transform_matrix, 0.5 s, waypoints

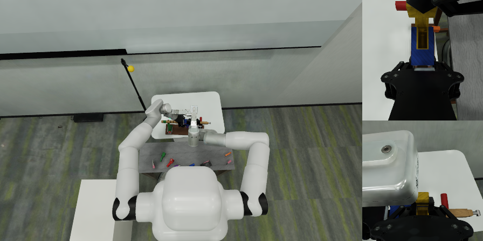R 503 -65 247, 72 -8 -69, -9 -100 2, 16. L 512 -7 157, -3 -50 -87, -100 7 0, 30. Camera 37 14 1368, 38 0 -93, -4 -100 -2
right matrix: 0.692 -0.093 0.716 0.503 -0.053 -0.996 -0.079 -0.065 0.720 0.017 -0.694 0.247; gripper: 0.016
left matrix: -0.066 -0.997 -0.035 0.512 -0.864 0.074 -0.497 -0.007 0.498 -0.003 -0.867 0.157; gripper: 0.030

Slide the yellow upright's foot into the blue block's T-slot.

right matrix: 0.689 -0.094 0.718 0.505 -0.049 -0.995 -0.083 -0.057 0.723 0.022 -0.691 0.248; gripper: 0.009
left matrix: -0.066 -0.997 -0.035 0.511 -0.864 0.074 -0.497 -0.008 0.498 -0.003 -0.867 0.157; gripper: 0.000
